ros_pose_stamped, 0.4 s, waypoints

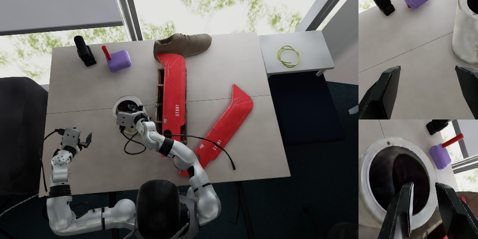R 414 151 190, 69 52 -51, 70 -27 66, 25. L 321 337 197, 83 -14 -54, -30 -93 -21, 62. Camera 47 -48 1059, 34 -1 -94, -5 -100 -1
right_pose: {position: {x: 0.4140, y: 0.1506, z: 0.1902}, orientation: {x: 0.629, y: 0.601, z: 0.490, w: 0.058}}
right_gripper: {position: 0.0252}
left_pose: {position: {x: 0.3210, y: 0.3370, z: 0.1970}, orientation: {x: -0.859, y: 0.184, z: -0.477, w: 0.022}}
left_gripper: {position: 0.0623}

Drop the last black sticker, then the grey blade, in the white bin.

right_pose: {position: {x: 0.3982, y: 0.1130, z: 0.2170}, orientation: {x: 0.623, y: 0.600, z: 0.498, w: 0.060}}
right_gripper: {position: 0.0355}
left_pose: {position: {x: 0.3210, y: 0.3370, z: 0.1972}, orientation: {x: -0.859, y: 0.184, z: -0.477, w: 0.023}}
left_gripper: {position: 0.0631}
